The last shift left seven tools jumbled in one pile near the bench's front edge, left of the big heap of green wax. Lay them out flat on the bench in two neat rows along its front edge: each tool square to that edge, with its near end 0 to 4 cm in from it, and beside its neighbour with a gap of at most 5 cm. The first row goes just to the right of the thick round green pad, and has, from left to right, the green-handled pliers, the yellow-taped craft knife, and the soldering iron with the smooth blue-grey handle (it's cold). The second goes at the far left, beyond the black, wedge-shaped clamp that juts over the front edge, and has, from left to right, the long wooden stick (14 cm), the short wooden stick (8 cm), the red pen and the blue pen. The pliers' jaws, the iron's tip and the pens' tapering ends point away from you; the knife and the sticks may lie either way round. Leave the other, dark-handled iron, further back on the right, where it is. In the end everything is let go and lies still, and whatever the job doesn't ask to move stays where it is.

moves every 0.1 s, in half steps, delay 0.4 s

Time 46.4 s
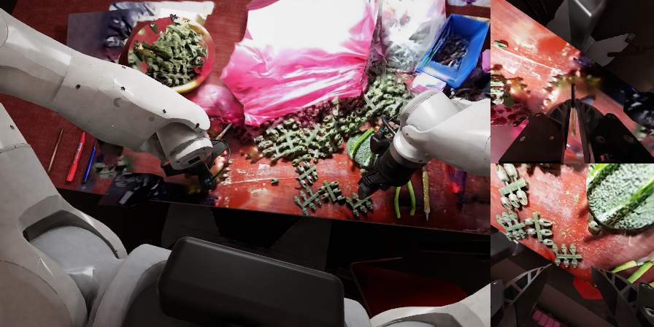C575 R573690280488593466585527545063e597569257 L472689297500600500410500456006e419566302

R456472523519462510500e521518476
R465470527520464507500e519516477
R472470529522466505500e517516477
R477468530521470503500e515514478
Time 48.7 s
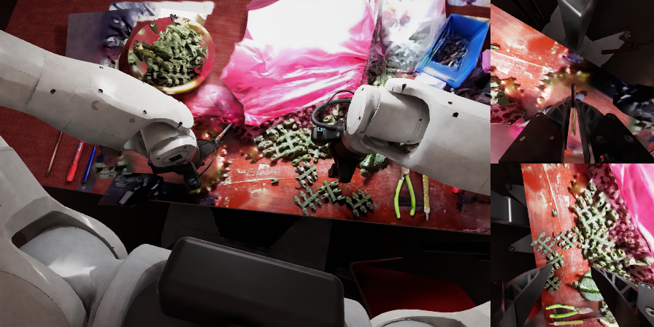C575 R546673299495600501513500599063e601576253 L462686297501600497407500463006e409562293

R390524513499458496495 L381486517495516497495
R388524513500458498500 L376492516494516499495
R390524513500460498494 L370502515494516501495
R389524511500460498500e388506548 L371510513494516501495
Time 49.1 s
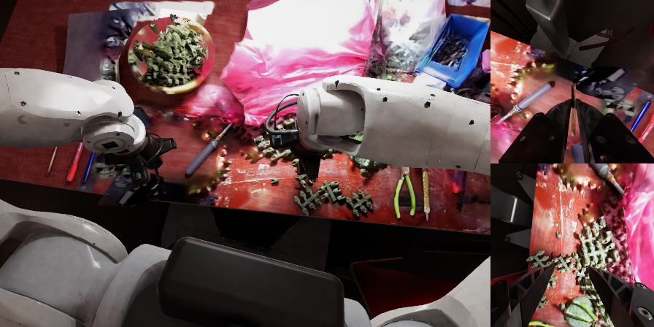C575 R523678302497600500482500598053e584575270 L436681297502599489402500481006e395556275

R387524511501458498494e386508540 L372516509492516502495
R392524512501458496500 L376522508492516500495
R389524511501460498494 L378530507492516502495
R387524511502460500500 L378534507492516502495
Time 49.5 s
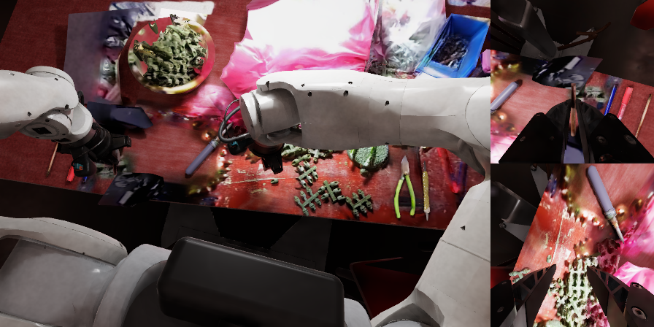C575 R504682305497600499459500591047e567576280 L414682299501599485400500494006e392554268

R402522505502466500500 L399530506494514501495
R418518504501472498500 L413528505494510501495e500524527
R445514501500480498500 L441520502496508501495e510512533
R459510502500488500500e471530501 L454514499497506503495
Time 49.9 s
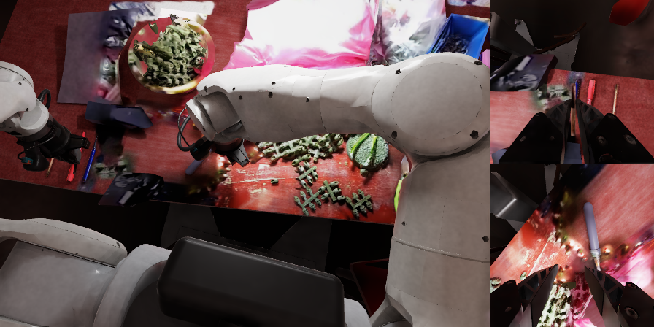C575 R483686309499600499434500575040e547579285 L390687301498598479400500509006e388560267

R482506500e492524502 L479506499
R488502495 L492502500
hold
hold
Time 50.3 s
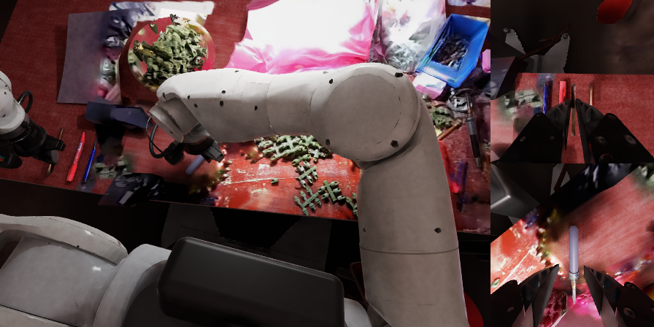C575 R472689310501600500424500565040e535583286 L377691302496597476401500516006e387564270

hold
R498514500 L498514499
R500530500 L496526499
R501544496 L498534499
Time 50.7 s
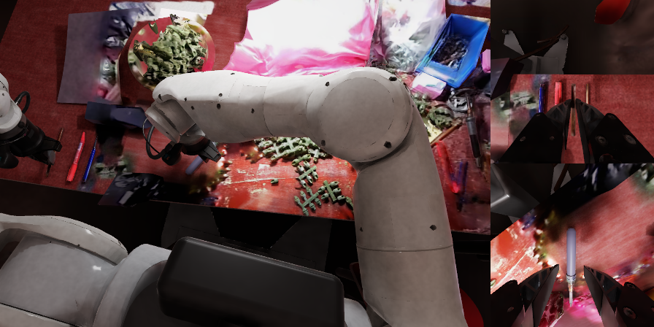C575 R470690310500600500424500564040e534586286 L376692302496597476401500516006e387566270

R501548496 L498538500e501524520
R499542496e502546501 L498532500e506518525
R499532496e506544501 L495524497
R498524492 L498518499
R499518496 L500516498
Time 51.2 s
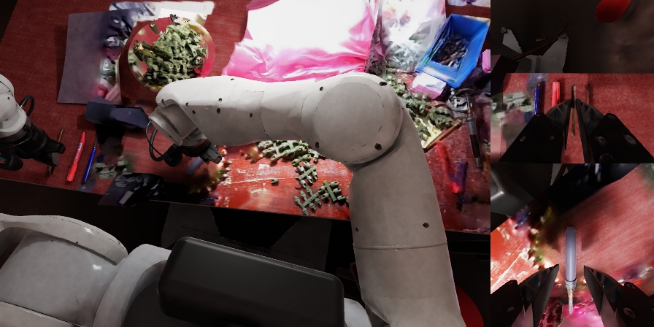C575 R471696310500600500424500565040e533590286 L376698302497597477401501516006e386570271

R500512500 L498512499e508504515
R500510500 L498510500e511498520
R500506500500500500461e506520499 L498504499499500502514
R500504500500500500461e508518500 L500500498500500500514
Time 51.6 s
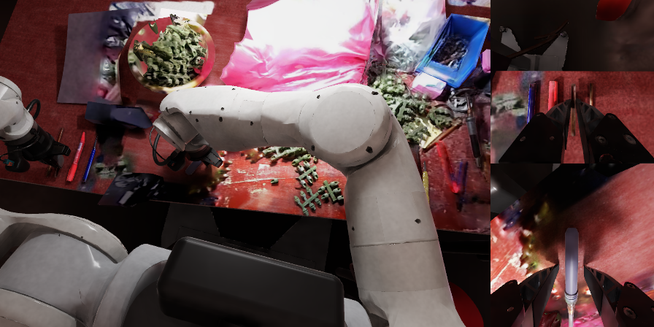C575 R470701309500600500424500565040e534596286 L376702302497597476401500516006e387573274

R499502496498502500476 L498498500500500500510
R501502498500500500482
R501502498500500500482
R501502498500500500482
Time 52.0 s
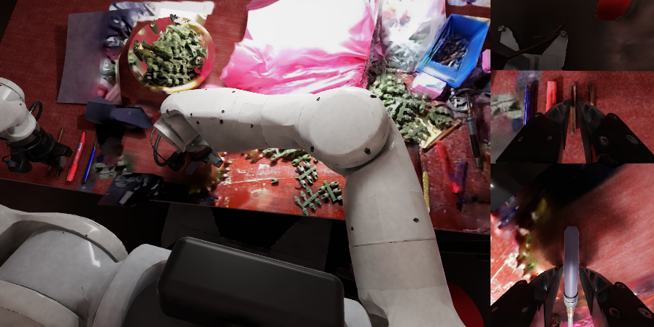C575 R470702309500600500423500564019e534598286 L375703302496597476401500516017e387573276

hold
R501494498 L500488500
R501488498 L500478500
R500466500 L502448500
R501448504 L502424500
R501444506e519480503 L499416502e543422506
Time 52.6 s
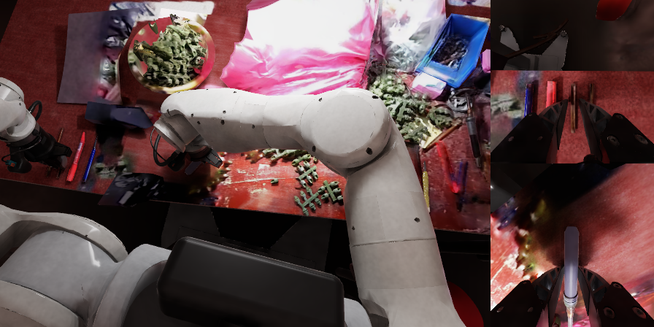C575 R470702309500600500423500564020e535597286 L375702301496597476401500516018e388571276

R501448506e519484502 L500422500e542430502
R500472502 L500456498
R503490503 L500488500
L503500495
